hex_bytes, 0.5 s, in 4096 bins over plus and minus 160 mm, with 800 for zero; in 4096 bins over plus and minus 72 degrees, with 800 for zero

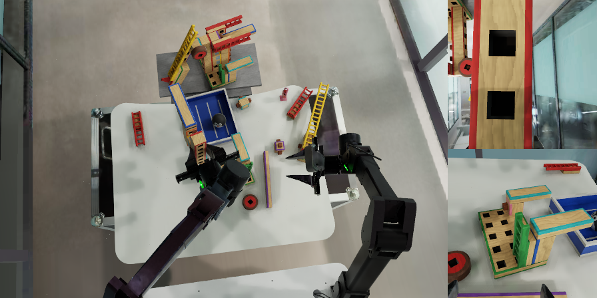R 199 1045 257, -94 33 4, 4 0 100, 53. L -67 913 279, -37 48 79, -92 -6 -39, 31. Camera 1200, 0 96 29, 100 0 0

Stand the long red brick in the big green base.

8008008008008018056DDD514927268B48257D9D70
